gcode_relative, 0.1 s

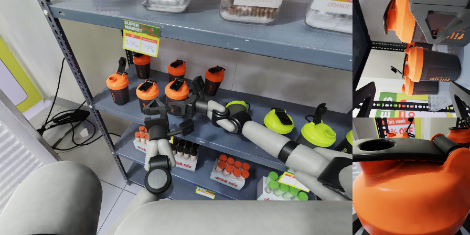R 587 56 95, 48 87 -10, 87 -49 -6, 78. L 487 118 125, 100 8 -1, 0 -11 -99, 89. Base. Camera 63 62 532, 70 -1 -72, 0 -100 1

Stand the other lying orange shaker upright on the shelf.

T1 G91 G1 X0.1 Y-0.3 Z-4.2 A-0.2 B-0.2 C-0.2 S63.1
T2 G91 G1 X0.0 Y0.0 Z0.0 A0.0 B0.0 C0.0 S90.0
